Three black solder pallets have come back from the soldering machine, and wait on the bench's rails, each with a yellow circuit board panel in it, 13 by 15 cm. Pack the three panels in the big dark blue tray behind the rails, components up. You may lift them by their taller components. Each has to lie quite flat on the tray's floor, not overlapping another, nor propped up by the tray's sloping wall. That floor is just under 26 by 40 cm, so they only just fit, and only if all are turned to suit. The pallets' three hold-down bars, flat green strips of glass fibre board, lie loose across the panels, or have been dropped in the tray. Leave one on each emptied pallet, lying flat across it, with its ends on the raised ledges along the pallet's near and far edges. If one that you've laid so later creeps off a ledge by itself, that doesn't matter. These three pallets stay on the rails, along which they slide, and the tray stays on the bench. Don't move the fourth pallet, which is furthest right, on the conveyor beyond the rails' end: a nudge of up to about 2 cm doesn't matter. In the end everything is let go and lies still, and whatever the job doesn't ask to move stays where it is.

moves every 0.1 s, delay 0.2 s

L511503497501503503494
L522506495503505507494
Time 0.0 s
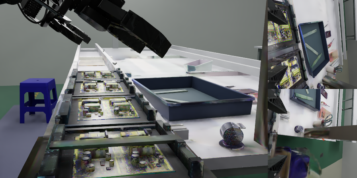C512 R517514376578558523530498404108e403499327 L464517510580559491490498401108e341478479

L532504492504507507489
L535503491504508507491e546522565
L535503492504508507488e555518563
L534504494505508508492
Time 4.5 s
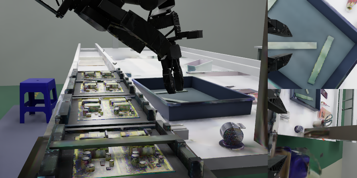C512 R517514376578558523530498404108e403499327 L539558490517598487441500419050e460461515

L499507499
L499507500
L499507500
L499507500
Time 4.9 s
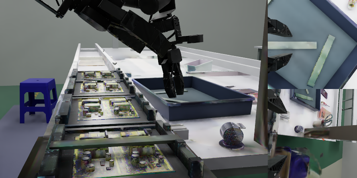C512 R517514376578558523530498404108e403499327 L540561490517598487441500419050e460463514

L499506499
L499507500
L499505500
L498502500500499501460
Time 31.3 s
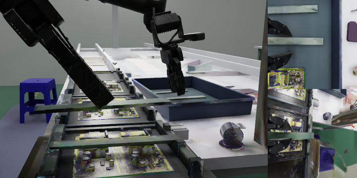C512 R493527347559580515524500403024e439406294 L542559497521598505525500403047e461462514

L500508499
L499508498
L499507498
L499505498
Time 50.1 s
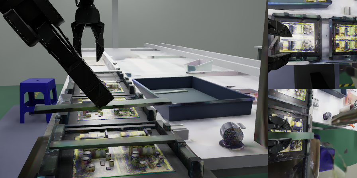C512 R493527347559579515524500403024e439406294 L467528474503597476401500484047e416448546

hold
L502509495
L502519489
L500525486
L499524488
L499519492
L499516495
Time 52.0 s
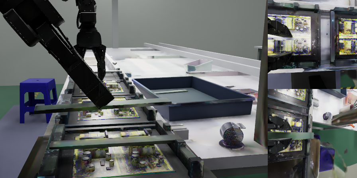C512 R493527347559579515524500403024e439406294 L468546468504597476401500484047e422458542

L500500499500500500462
L500500499500500500466
L500500500500500500466
L500500500500500500466
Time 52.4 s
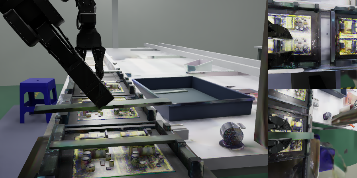C512 R493527347559579515524500403024e439406294 L468546468504597476401500484035e422458542

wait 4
L500496497
L500492495
L502481493
L503473492
L514473497500494499490
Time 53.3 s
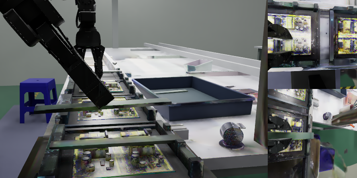C512 R493527347559579515524500403024e439406294 L467544467503597476401499483035e423459542

L522477502500488499490
L530485506500483498490
L531491506499481498490
L529495506499480499490e518493496
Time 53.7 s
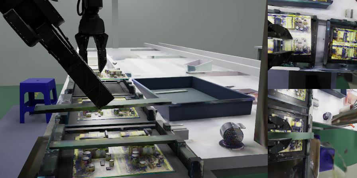C512 R493527347559579515524500403024e439406294 L473535467506597478404499472035e427460540

L534493510500479499490e520489496
L539493511500478499490
L537496510500479499490
L532499509500480500490
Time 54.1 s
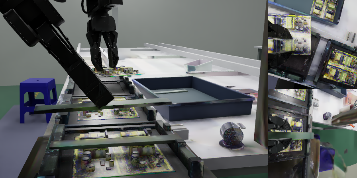C512 R493527347559579515524500403024e439406294 L483533469512597479415499447035e433461537

L528501508499480500490e511488499
L530501509500480500490e510483501
L530501513501480500490
L530502511501481500490
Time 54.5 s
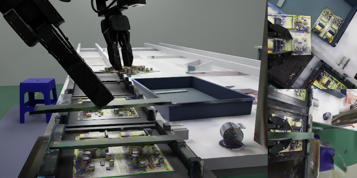C512 R493527347559579515524500403024e439406294 L496533472518597483434499425035e438460535

L528502509500481500490
L528501508500481499490
L528501509500480499490
L528501508500481500490
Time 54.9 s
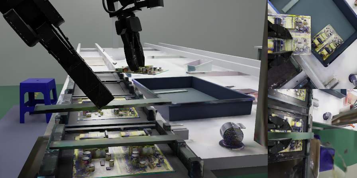C512 R493527347559579515524500403024e439406294 L507534476522597489458499409035e442459533

L529501509500481500490
L529501508500481500490
L528501508500481500490
L517500504500489500490
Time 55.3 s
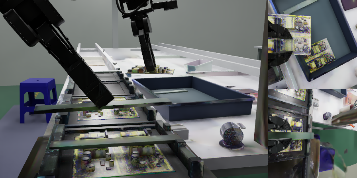C512 R493527347559579515524500403024e439406294 L519535479524597496486499401035e446460530

L514499504500491499490
L517499505500489499490
L516500505500489500490
L512500503500492500490
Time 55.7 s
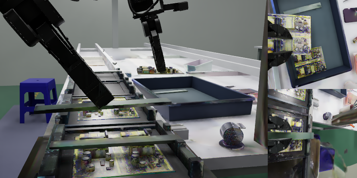C512 R493527347559579515524500403024e439406294 L526536481524597501504500400035e449461527

L510499502500494500490
L509499502500494500490
L509498502500495499490
L507498502500496499490
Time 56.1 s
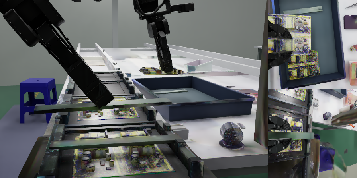C512 R493527347559579515524500403024e439406294 L531536483523597504516500401035e451462525

L506499502500496499490
L507499502499496500490e504493500
L507499502499496500490e505492499
L507497503501497499490
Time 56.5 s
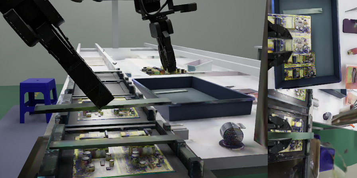C512 R493527347559579515524500403024e439406294 L533536483523597505521500402035e452462524

L503498501
L502498500
L502498501
L502498500
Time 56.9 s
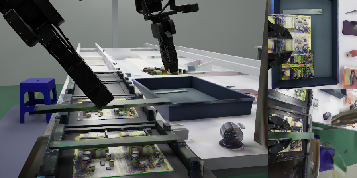C512 R493527347559579515524500403024e439406294 L534536484523597506525500403035e453460524

L502498500
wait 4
L505512502
L511523505
L509532505
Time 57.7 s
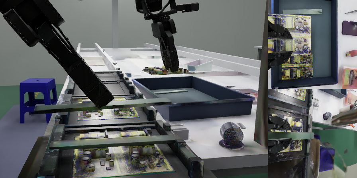C512 R493527347559579515524500403024e439406294 L535537484524597506525499403035e453461523

L506535504
L501535502
L498530501
L498524501
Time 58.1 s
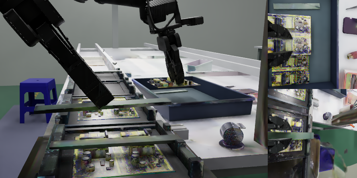C512 R493527347559579515524500403024e439406294 L540548485525597505525499403035e456463519

L499519500
L498516500
L498514500
L498511500
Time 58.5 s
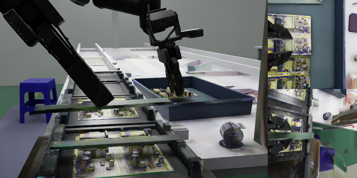C512 R493527347559579515524500403024e439406294 L540557486524597506525499403035e457466516

L499509500e499508495
L499508500e499508496
L498505498499500501514
L498502499500500500506
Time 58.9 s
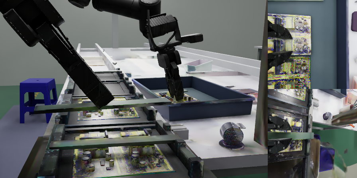C512 R493527347559579515524500403024e439406294 L540561486524597506525500403035e457468514

hold
L498501500
L498502502
L499502501
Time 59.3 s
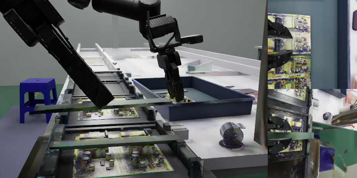C512 R493527347559579515524500403024e439406294 L540561485524597506525500403041e457469514

L499501499
L500500496
L501500496
L501500494
L501500494
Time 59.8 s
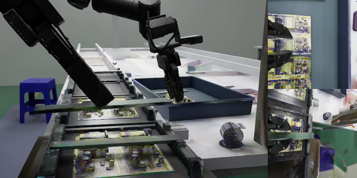C512 R493527347559579515524500403024e439406294 L539562485524597506525500403041e457469514

L501500495
L501500497
L500500498
L500500498
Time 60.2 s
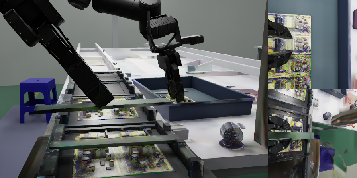C512 R493527347559579515524500403024e439406294 L540562484524597506525500403041e457469513

L500500498
L500500498
L500500498
hold
L500493500499500500506
L499485502499500501506
L499477512500500500506
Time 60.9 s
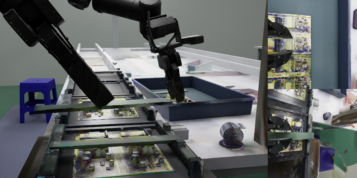C512 R493527347559579515524500403024e439406294 L540561484524597506525500403042e457469514

L499474519501499499500
L496480527501498500500
L494485530
L493487535500498501500
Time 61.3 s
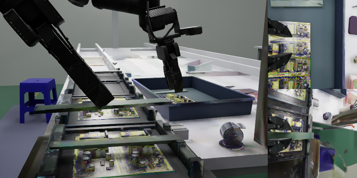C512 R493527347559579515524500403024e439406294 L538554488523597506526499403047e455466518

L493487534
L494487534500498500500e489496513
L494488534500497500500e489497512
L493490533
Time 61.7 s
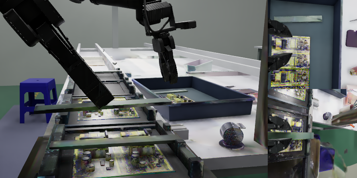C512 R493527347559579515524500403024e439406294 L535548501522597506527499404048e451463524

L492490532500498501500
L496492522
L498492518
L496493518500499500500
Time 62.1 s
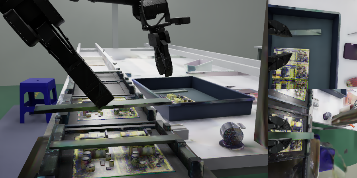C512 R493527347559579515524500403024e439406294 L533545512521598506530499405048e447461529

L496493521
L497494516
L498495513501499501500
L498496512
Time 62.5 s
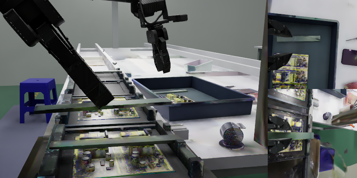C512 R493527347559579515524500403024e439406294 L531542518521598506531499405048e446459530

L499497509
L498497508
L498497509
L498498508
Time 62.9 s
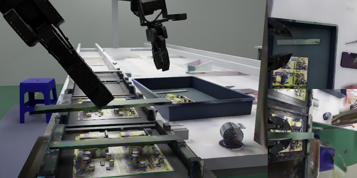C512 R493527347559579515524500403024e439406294 L531541521520598506532500405048e446458531

L498498508
L499498508
L499498506
L499498504
